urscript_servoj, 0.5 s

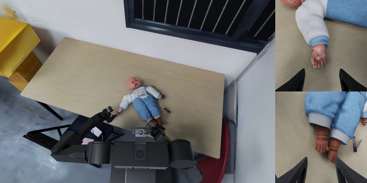R joints 13 22 32 -130 17 16 69, 263 -115 82, 67 10 -74, 64 -57 51, 45. L joints 8 -55 -36 101 46 -17 -21, 380 225 68, 55 -61 -58, -74 -68 1, 54. Camera -131 -4 1321, 50 3 -87, 2 -100 -2
servoj([0.2258, 0.3781, 0.5515, -2.2654, 0.2892, 0.2728, 1.2024]) # right
rq_move(140) # right
servoj([0.1439, -0.9568, -0.6216, 1.7588, 0.8027, -0.2948, -0.3619]) # left
rq_move(116) # left

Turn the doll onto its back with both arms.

servoj([0.1973, 0.3570, 0.5471, -2.1873, 0.3014, 0.2643, 1.1537]) # right
rq_move(139) # right
servoj([0.1923, -0.8908, -0.6507, 1.6788, 0.7607, -0.3222, -0.3576]) # left
rq_move(115) # left
